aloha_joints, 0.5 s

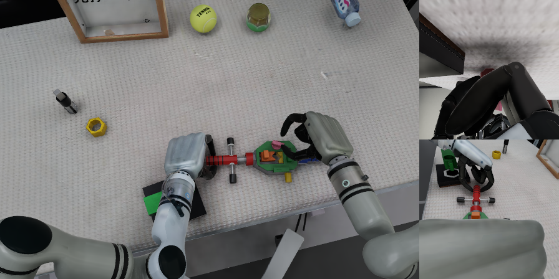R joints 36 -100 0 -108 -42 95 -21, 352 -145 66, 25 80 -54, 97 -24 9, 18, tips -15 98 107, -32 115 132, -29 87 77, -41 86 60, -60 81 54. L joints -61 -111 -7 -91 24 71 32, 353 3 11, -13 -73 -67, 99 -17 -1, 20, tips 16 96 109, 41 113 137, 36 84 80, 49 85 63, 64 81 53. Camera 154 62 770, 31 -8 -95, -22 -98 0
[-1.065, -1.938, -0.125, -1.589, 0.415, 1.241, 0.565, 0.19, 0.016, 0.096, 0.109, 0.041, 0.113, 0.137, 0.036, 0.084, 0.080, 0.049, 0.085, 0.063, 0.064, 0.081, 0.053, 0.632, -1.752, 0.002, -1.887, -0.727, 1.651, -0.364, 0.17, -0.015, 0.098, 0.107, -0.032, 0.115, 0.132, -0.029, 0.087, 0.077, -0.041, 0.086, 0.060, -0.060, 0.081, 0.054]

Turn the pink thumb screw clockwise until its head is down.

[-1.065, -1.938, -0.125, -1.589, 0.415, 1.241, 0.565, 0.00, 0.016, 0.095, 0.109, 0.041, 0.113, 0.136, 0.036, 0.084, 0.080, 0.049, 0.085, 0.063, 0.064, 0.081, 0.053, 0.731, -1.547, -0.169, -1.839, -0.949, 1.467, -0.281, 0.27, -0.016, 0.098, 0.108, -0.032, 0.116, 0.133, -0.029, 0.087, 0.077, -0.041, 0.086, 0.060, -0.060, 0.081, 0.054]
